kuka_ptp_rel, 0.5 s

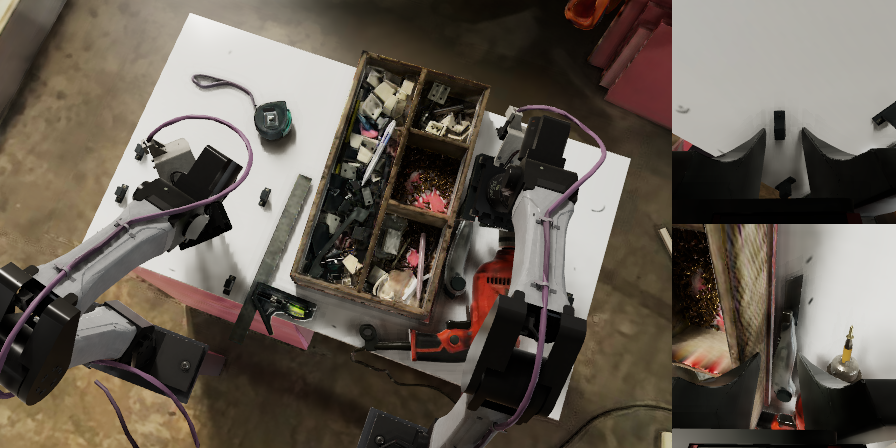R joints 3 114 85 -49 -16 -2, 380 -185 52, 17 28 -94, 14 -96 -26, 39. L joints -13 78 38 -39 -16 -56, 216 219 21, 25 24 -94, 69 -72 0, 38. Camera 55 -72 1112, 22 8 -97, 35 -94 0

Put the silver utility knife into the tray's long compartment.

R: PTP_REL {A1 0.00, A2 1.54, A3 -1.92, A4 3.12, A5 0.01, A6 -0.19}
R: GRIP(38.6)
L: PTP_REL {A1 0.02, A2 0.73, A3 -1.01, A4 1.70, A5 0.00, A6 0.02}
L: GRIP(37.5)
